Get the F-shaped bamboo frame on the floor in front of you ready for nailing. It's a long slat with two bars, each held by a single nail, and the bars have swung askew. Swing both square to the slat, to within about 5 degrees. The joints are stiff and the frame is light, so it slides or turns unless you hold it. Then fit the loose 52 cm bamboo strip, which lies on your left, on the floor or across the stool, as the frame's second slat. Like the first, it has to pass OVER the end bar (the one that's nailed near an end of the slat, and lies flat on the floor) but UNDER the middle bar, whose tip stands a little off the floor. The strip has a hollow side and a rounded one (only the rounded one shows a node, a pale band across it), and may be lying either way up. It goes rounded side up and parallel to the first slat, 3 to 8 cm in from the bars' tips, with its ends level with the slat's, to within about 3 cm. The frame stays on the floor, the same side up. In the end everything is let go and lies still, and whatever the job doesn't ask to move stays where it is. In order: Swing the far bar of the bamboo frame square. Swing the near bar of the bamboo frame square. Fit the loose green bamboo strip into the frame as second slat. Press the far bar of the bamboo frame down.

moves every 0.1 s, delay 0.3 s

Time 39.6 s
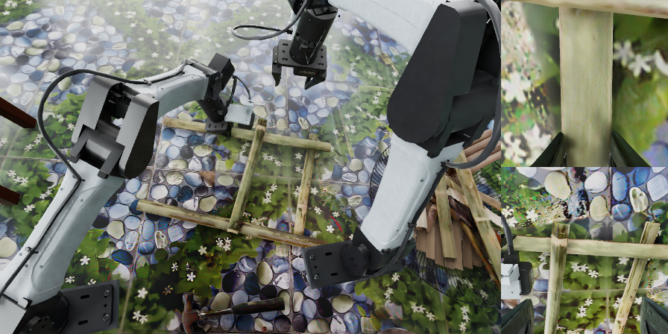C567 R536614357500600506600500494070 L502666352537593500486505401030

L498506496499502502490
L498506498
L499504498
L500502498
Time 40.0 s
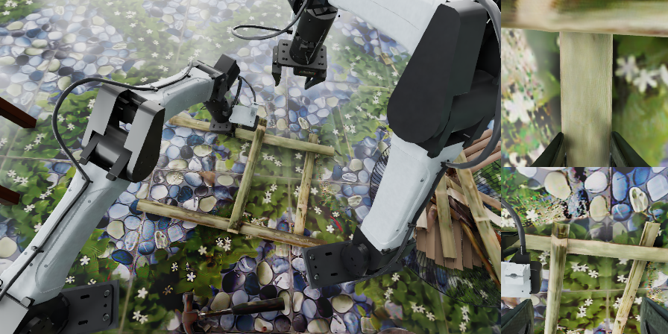C567 R536614357500600506600500494070 L504667353537593500483507402030

L500502498
L500502498
L500502498
L500502498
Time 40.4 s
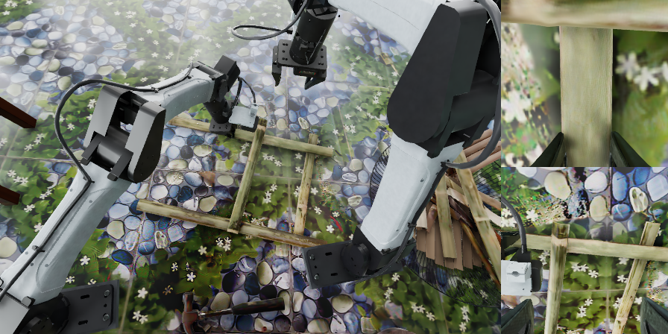C567 R536614357500600506600500494070 L504668353536593500483507402030

L500502498
hold
hold
hold
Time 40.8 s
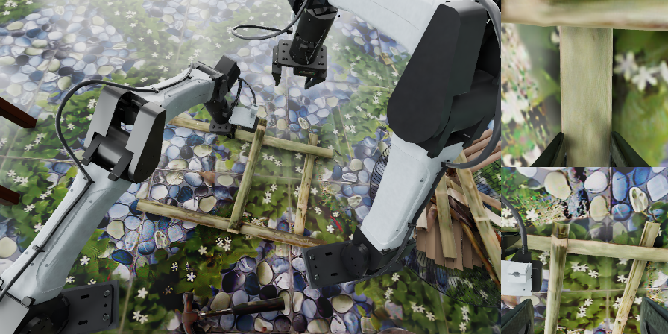C567 R536614357500600506600500494070 L504668352535594499482506402030

L500501500500500500524
L500501500500500500524
L500500500500500500522
hold
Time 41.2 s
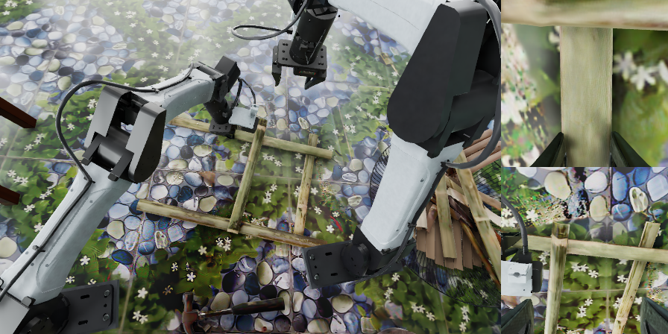C567 R536614357500600506600500494070 L504668352535594499481506402030

hold
hold
L499491501
L497483501
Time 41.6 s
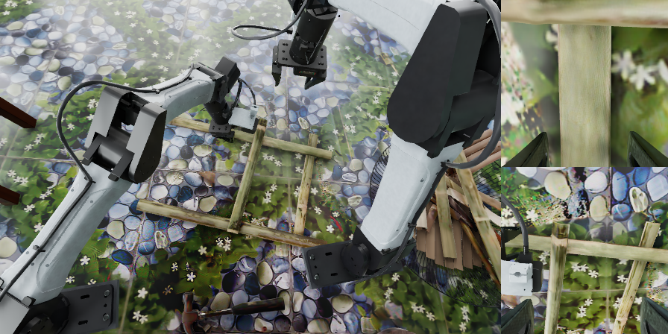C567 R536614357500600506600500494070 L504669352535594499481506402053

L492466498
L486449496500500498500
L479429487500501495500
L476412484501501492500
L469409475501501488500
L467414467501501486500
L466425456499502485500
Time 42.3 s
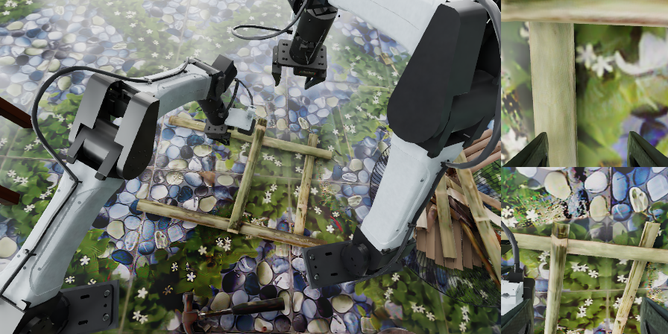C567 R536614357500600506600500494070 L500661346534594493479501402053

L467431452498503484500
L468433450498503484500
L467432448497503484500
L467431445497503484500
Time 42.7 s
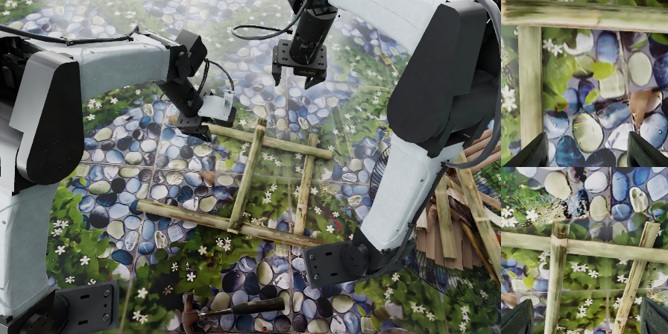C567 R536614357500600506600500494070 L488638334544590491480500402053

L466432441495504484500
L469439442494504485500
L472446444494504486500
L480459452494504489500
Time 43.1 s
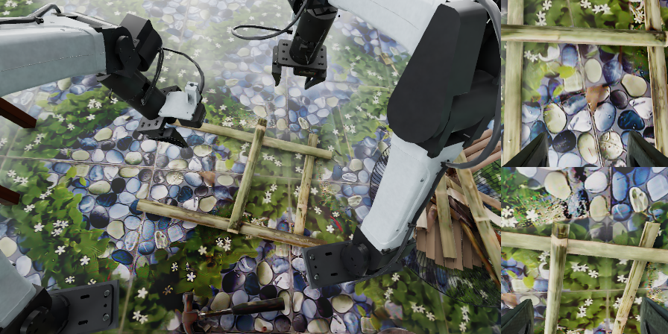C567 R536614357500600506600500494070 L476619320555583489478502402053

L486469459494503491500
L493479471495503494500
L497486479495501496500
L498489485497501497500
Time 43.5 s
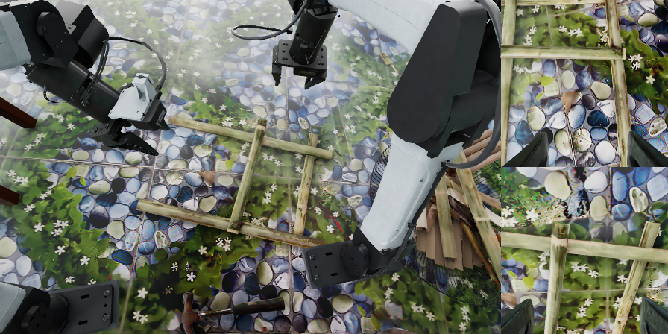C567 R536614357500600506600500494070 L467605308564576486476502403053

L499490488498500497500
L499490489498499497500
L499491490498499498500
L498492491
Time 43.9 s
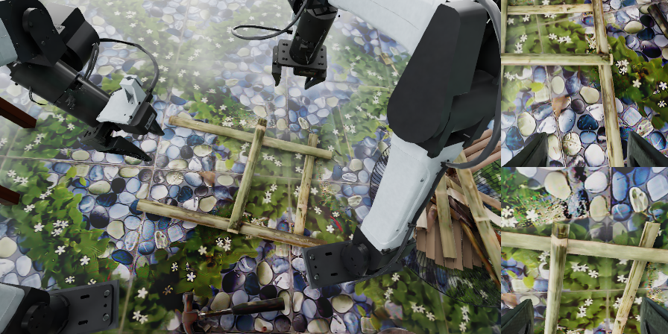C567 R536614357500600506600500494070 L466603305565574482474500404053

L499494494
L499498497
hold
hold
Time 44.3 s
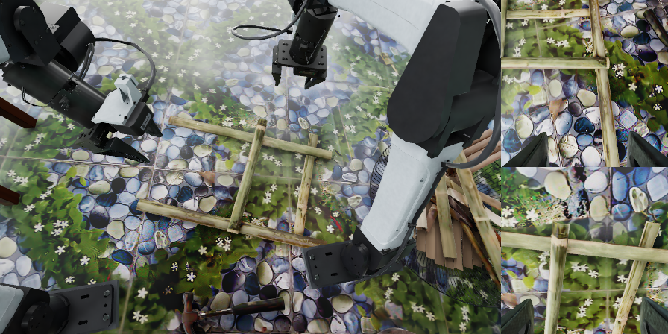C567 R536614357500600506600500494070 L466601303566573482474499403053

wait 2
L499495501499500495500
L498488500498500491500
L498483500497500488500
L499479501496500486500
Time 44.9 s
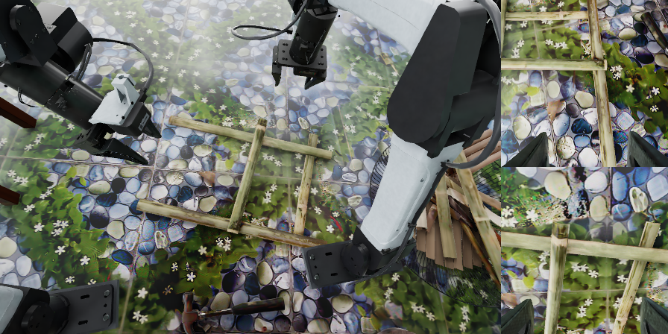C567 R536614357500600506600500494070 L466600302567572481474499403053

L502484502497501489500
L503491502498501493500
L503497501498501496500
L502499502
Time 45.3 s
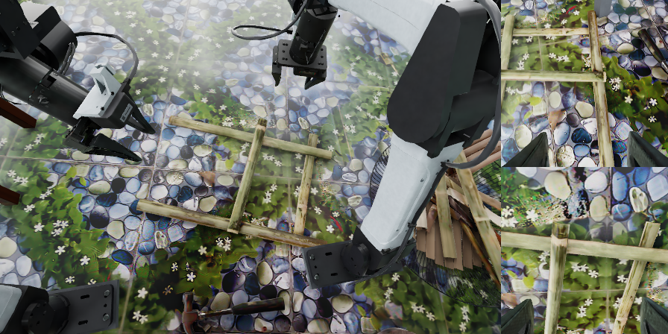C567 R536614357500600506600500494070 L464595302574564481476499403053

L502500503
L501501503
L501501504
L501500502
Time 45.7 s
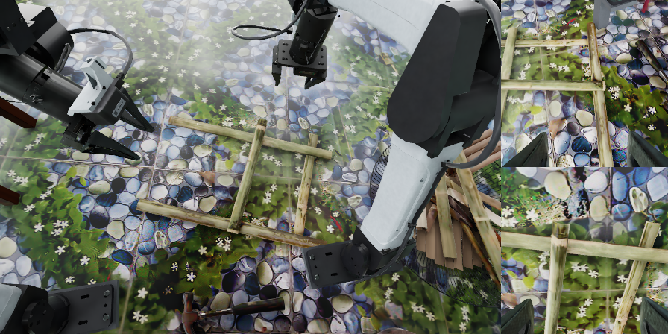C567 R536614357500600506600500494070 L465594301577561480475500403053

hold
hold
hold
R497508495500501500482
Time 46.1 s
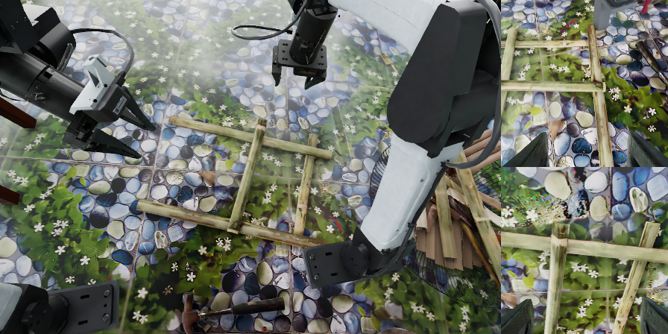C567 R536614357500600506600500494070 L465594302577560479475499403053

R494515490499502500482
R486534478498505500490
R479545469497508501500
R473553464499511502500
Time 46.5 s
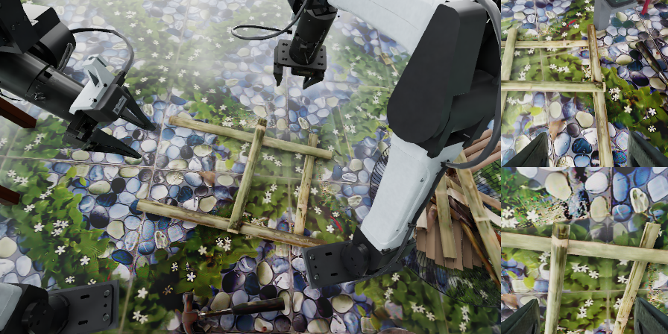C567 R535616357500600505600500494057 L465594302577560479475499403053

R469553466501513503500
R470552474503514504500
R472552480504514504500
R480553490504512504500
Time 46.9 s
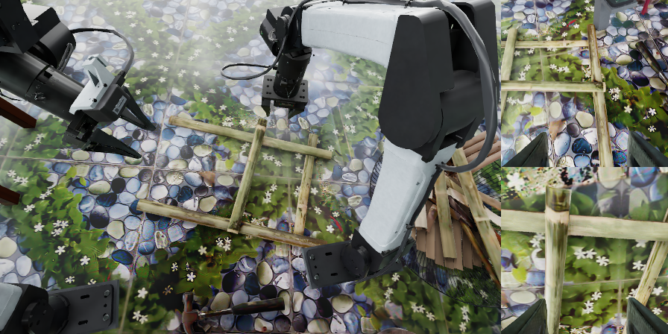C567 R530633344504600497599496490052 L465594302577560479475499403053

R489556494502510503500
R495550500502507502500
R497542503502505502500
R498531504502503502500
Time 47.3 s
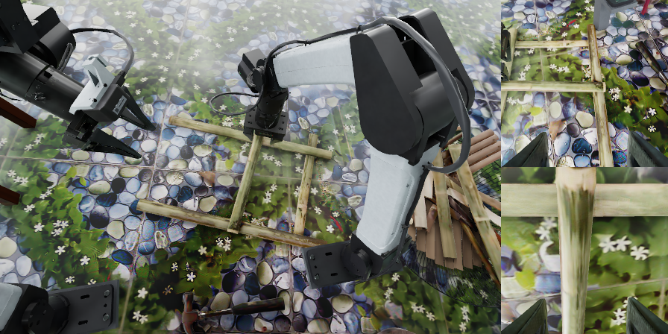C567 R522649335502600497598498481052 L465594302577560479475499403053

R499524502502502501500
R501517499
R503514497
R504510495
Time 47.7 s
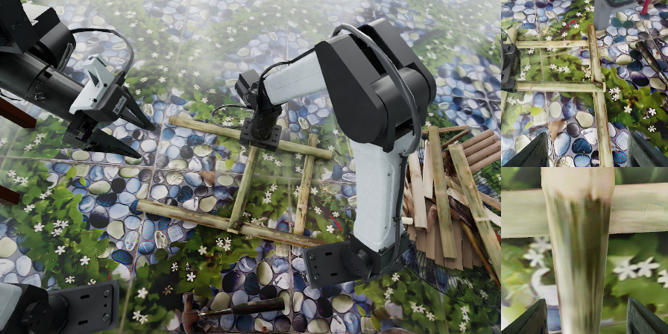C567 R521661336500600499597500478052 L465594302577560479475499403053

R504507495
R505506494
R505506493
R505506493498502499500
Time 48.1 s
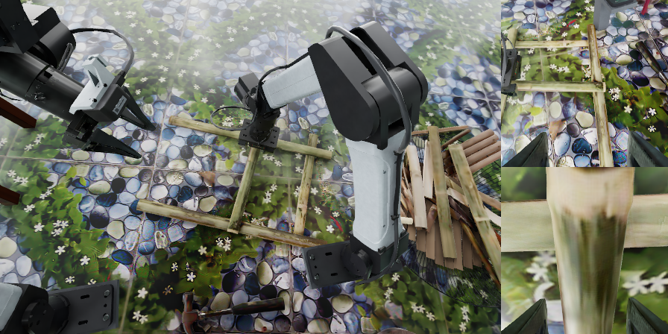C567 R520664337499600501597501477052 L465594302577560479475499403053

R505506493498502499500
R505505493
R503503496
R502501499
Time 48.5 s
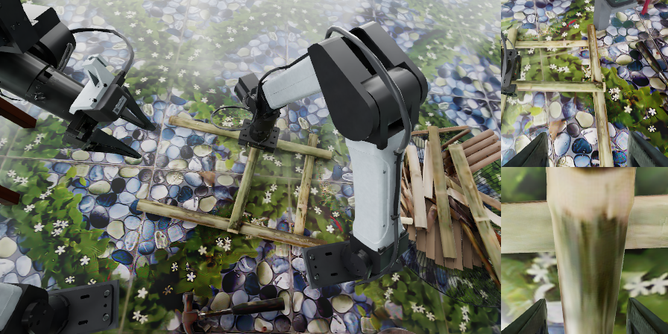C567 R520664337499600501597502477052 L465594302577560479475499403053

hold
hold
R500500500500500500460
R500500500500500500460
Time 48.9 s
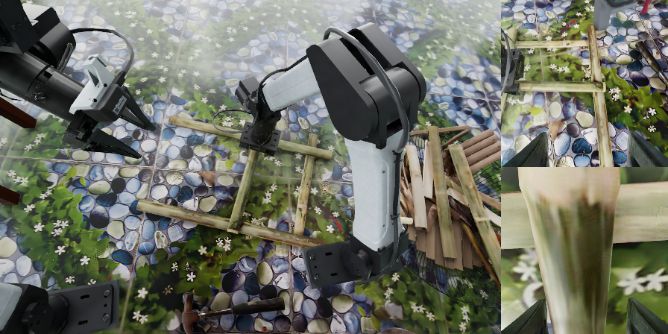C567 R521666335500600499597500476052 L465594302577560479475499403053

R500500500500500500467
R501500500499500500472
R501500499499500500472
R500500499499499500472
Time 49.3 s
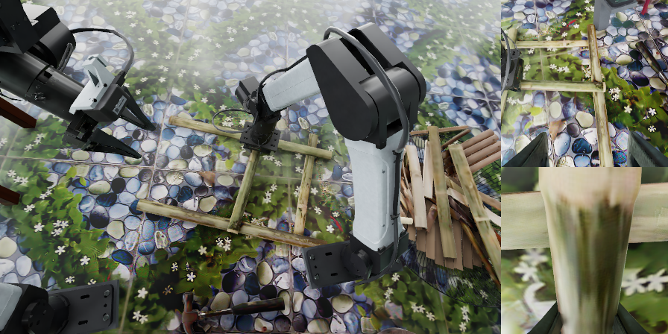C567 R521666336499600499597500476029 L465594302577560479475499403053

R500500501
R501500504500498500490
R501499506
R502499508500497499490
R502499508500497499490
R501499507500497500490
R501499506500497500526
R501499505500497500526
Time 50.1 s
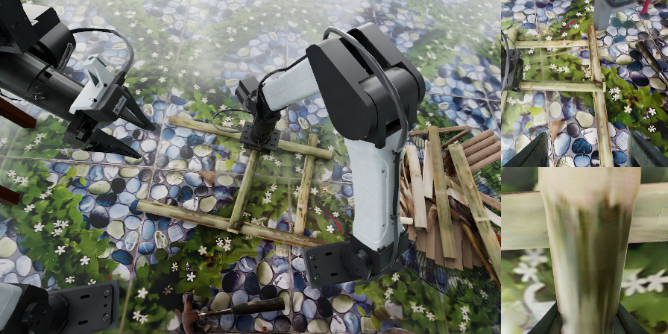C567 R521666336500600499597500476029 L465594302577560479475499403053

R501499505501498500523
R500498505
R499497505
R499497505
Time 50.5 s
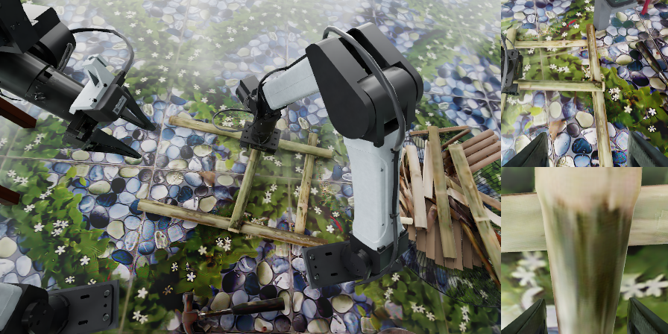C567 R521666336500600498597500477053 L465594302577560479475499403053

R499491504
R500486502
R502472501
R502458502
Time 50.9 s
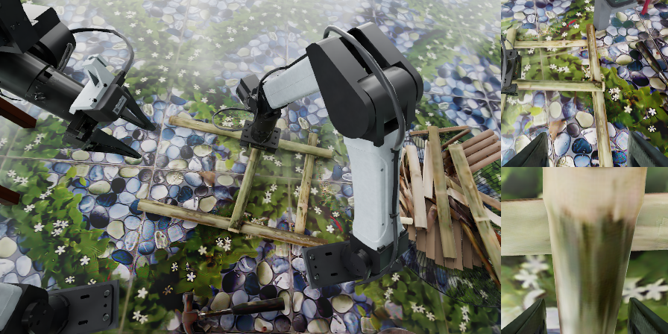C567 R521666337500600499598500478054 L465594302577560479475499403053

R508438505503499500500
R513427507505499501500
R525424506506498500500
R535427503506497498500
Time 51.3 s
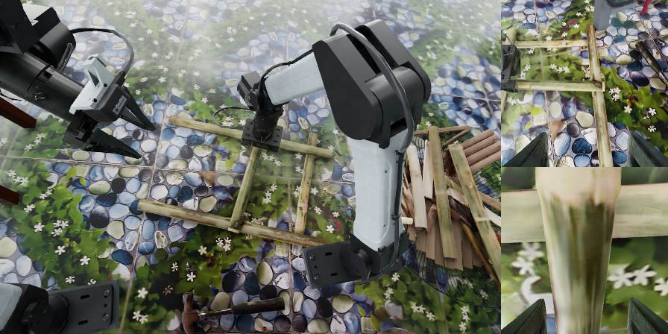C567 R522661336501600497598499479054 L465594302577560479475499403053

R543433501506496497500
R547437499506495496500
R544445497505494496500
R538452496505494496500
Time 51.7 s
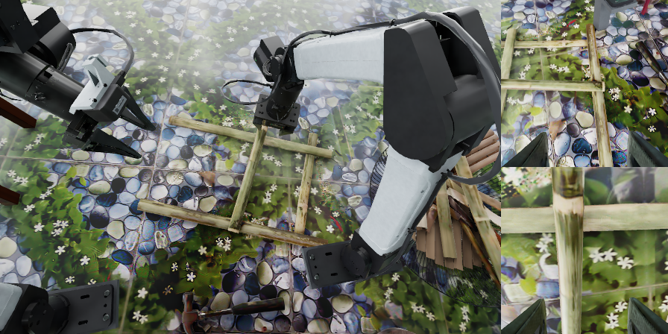C567 R529638340498600504598503479054 L465594302577560479475499403053

R527465496504495497500
R518472498503495498500
R509481500503497498500
R504486501503498499500
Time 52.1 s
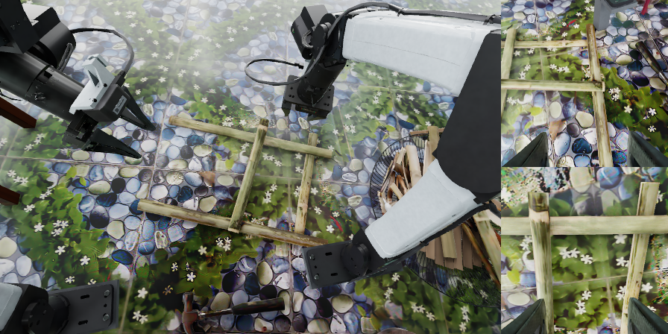C567 R542622341500600510598502482054 L465594302577560479475499403053

R501489501504499499500
R501489502504499500500
R500489503504500500500
R500489503504500500500
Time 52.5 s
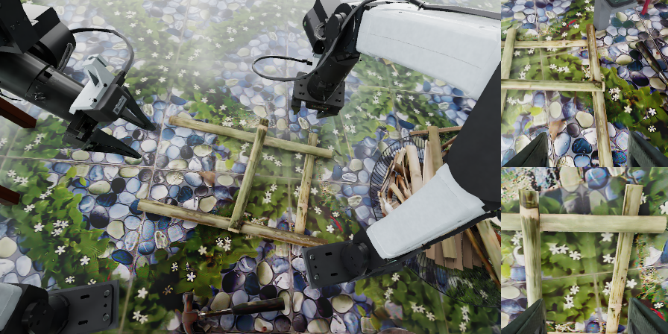C567 R545619340501600509599500485054 L465594302577560479475499403053

R500490503504500500500
R500493503503500500500
R500497502
hold
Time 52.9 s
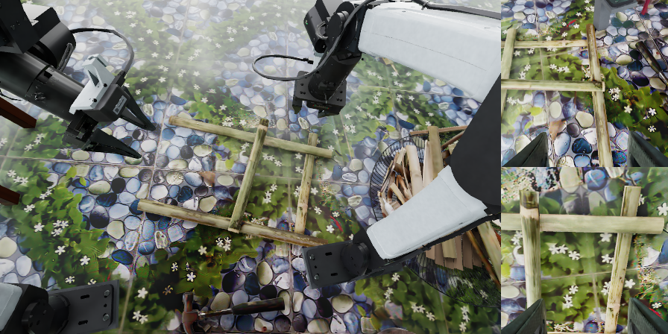C567 R546618340502599510599500486054 L465594302577560479475499403053

hold
hold
hold
hold
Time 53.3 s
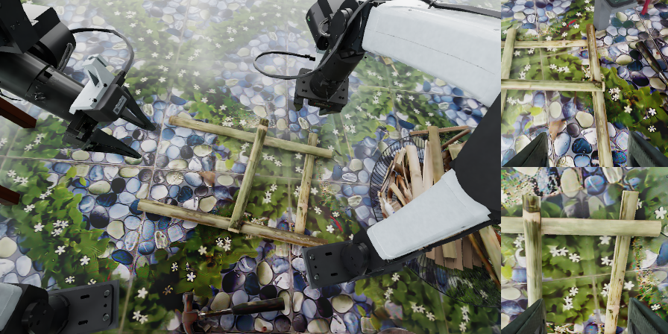C567 R546616341502599512599500486054 L465594302577560479475499403053

hold
hold
hold
hold
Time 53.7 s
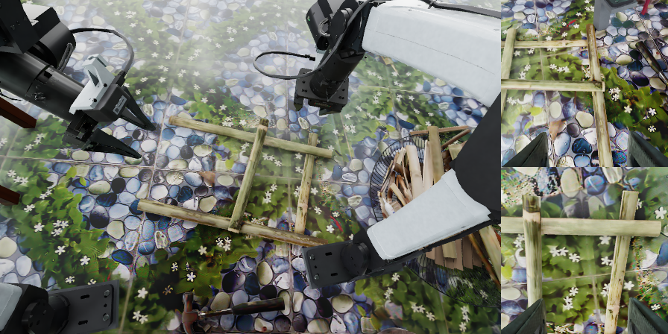C567 R546616341502599512599500486054 L465594302577560479475499403053

hold
hold
hold
hold
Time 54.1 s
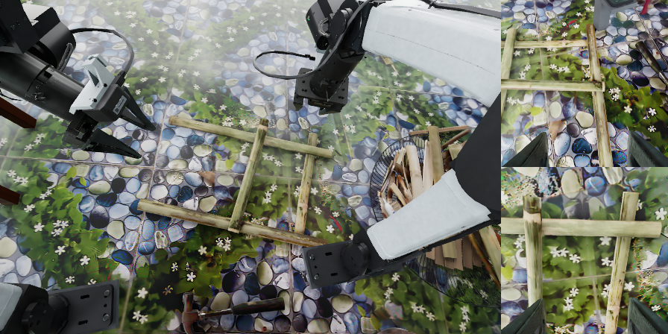C567 R546616341502599513599500486054 L465594302577560479475499403053

done
